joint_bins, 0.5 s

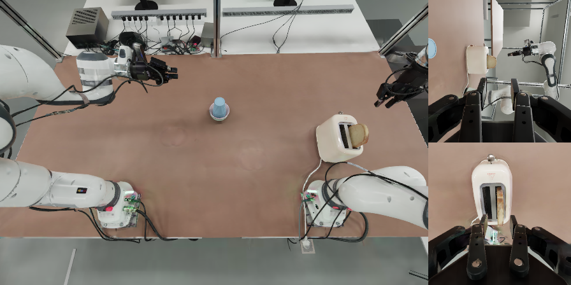R joints 15 -31 -30 -133 -16 93 1, 329 -666 343, -22 1 -97, -10 -99 2, 36. L joints -6 -1 -5 -133 -92 103 43, 476 192 369, 1 -99 -12, 1 -12 99, 29. Camera -52 19 932, 35 1 -94, 0 -100 -1

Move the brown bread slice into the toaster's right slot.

128 130 128 130 129 128 127 106 128 128 128 128 128 128 128 89
